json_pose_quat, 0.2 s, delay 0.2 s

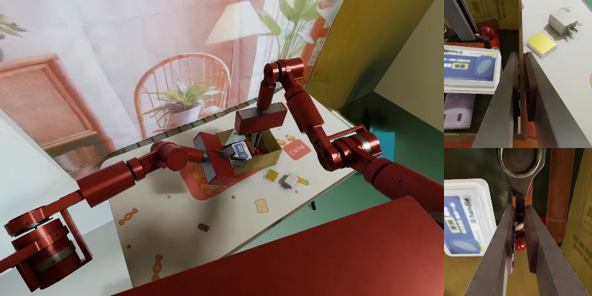R 564 -284 68, 0 3 -100, 2 -100 -3, 7. L 483 -205 93, 7 -79 -61, -100 -5 -6, 4. Base. Head -17 52. Camera 111 -17 692, 59 -18 -79, -29 -96 0
{"right": {"position": [0.564, -0.284, 0.068], "rotation": [0.015, -1.000, -0.011, -0.001], "gripper": 0.007}, "left": {"position": [0.483, -0.205, 0.093], "rotation": [0.286, 0.639, -0.628, 0.339], "gripper": 0.004}, "base": [0.000, 0.000, 0.000], "head": [-0.300, 0.899]}

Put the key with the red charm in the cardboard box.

{"right": {"position": [0.564, -0.285, 0.063], "rotation": [0.013, -1.000, -0.012, -0.001], "gripper": 0.000}, "left": {"position": [0.487, -0.202, 0.093], "rotation": [0.283, 0.641, -0.627, 0.341], "gripper": 0.000}, "base": [0.000, 0.000, -0.001], "head": [-0.298, 0.898]}
